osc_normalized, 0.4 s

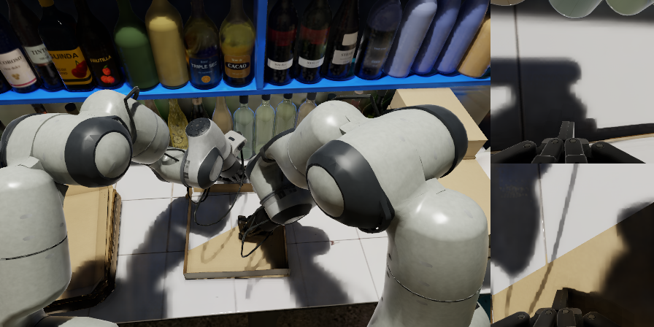R 383 -19 16, 1 57 -82, -1 -82 -57, 0. L 577 -18 32, 18 -32 -93, -1 -95 33, 0. Camera -110 -21 962, 64 -1 -77, -2 -100 0

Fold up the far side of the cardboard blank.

[0.000, 0.000, 0.000, 0.000, 0.000, 0.000, 1.00, -0.015, 0.000, 0.016, 0.000, 0.003, -0.002, 1.00]
